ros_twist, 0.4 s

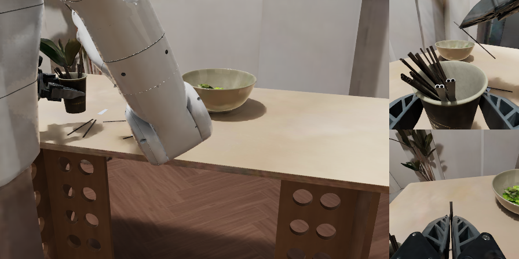R 496 10 188, 85 26 -46, 19 -96 -19, 3. L 433 118 103, 66 -71 -26, -74 -68 0, 63. Camera -513 -510 450, 88 29 -38, 31 -95 0

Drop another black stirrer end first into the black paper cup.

right_twist: {linear: {x: -0.030, y: 0.065, z: 0.118}, angular: {x: 0.20, y: -0.53, z: 0.41}}
right_gripper: {position: 0.001}
left_twist: {linear: {x: 0.000, y: 0.000, z: 0.000}, angular: {x: 0.00, y: 0.00, z: 0.00}}
left_gripper: {position: 0.056}
